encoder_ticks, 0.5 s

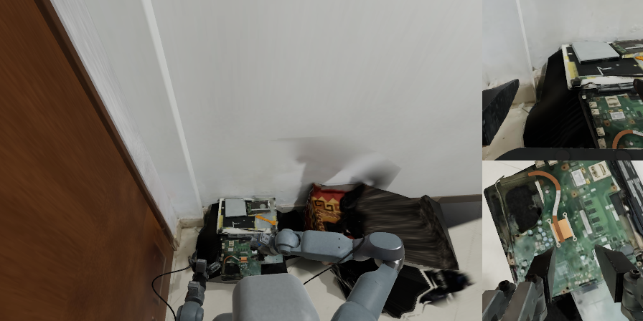R joints 17 44 -76 112 73 -41 2, 415 -15 311, 21 43 -88, 93 -36 4, 38. L joints 101 -73 -32 -128 -14 13 2, 423 200 381, 95 -18 -26, -19 -98 0, 101. Camera -49 60 1542, 66 -4 -75, -7 -100 -1
2240,2548,1182,3320,2877,1578,2066,38,3195,1222,1686,593,1893,2200,2065,101

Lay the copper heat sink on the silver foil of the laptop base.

2352,2682,1053,3240,2849,1611,1972,38,3195,1222,1686,593,1893,2200,2065,101
